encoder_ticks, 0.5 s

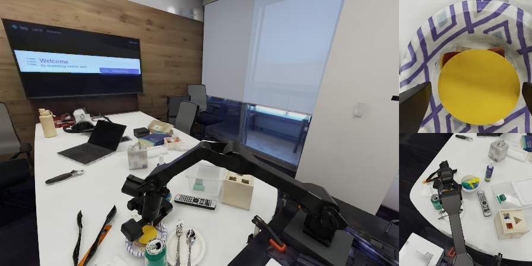R joints 37 157 117 -37 -1 23, 429 331 55, 17 15 -97, 26 -96 -10, 75. Camera -33 505 612, 70 -63 -34, -66 -75 4
2473,3830,3378,1625,2037,2306,75

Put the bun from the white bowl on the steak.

2472,3589,3209,1615,2037,2306,75
